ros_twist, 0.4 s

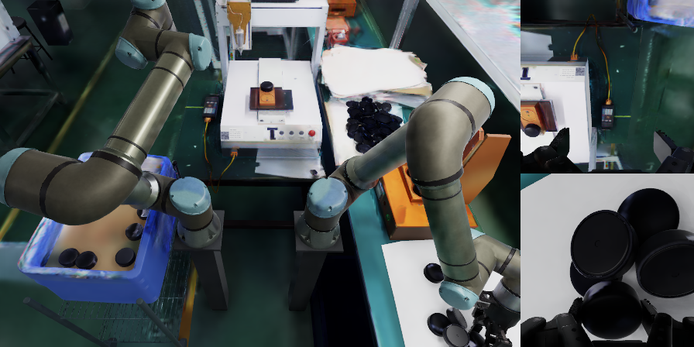R -358 -620 31, -38 14 -92, 89 -21 -40, 62. L 377 271 436, 47 1 -88, 0 100 2, 88. Camera -562 -6 998, 64 0 -76, 1 -100 1

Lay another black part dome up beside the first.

right_twist: {linear: {x: 0.062, y: -0.008, z: 0.085}, angular: {x: -0.01, y: -0.22, z: 0.28}}
right_gripper: {position: 0.022}
left_twist: {linear: {x: 0.000, y: 0.000, z: 0.000}, angular: {x: 0.00, y: 0.00, z: 0.00}}
left_gripper: {position: 0.088}
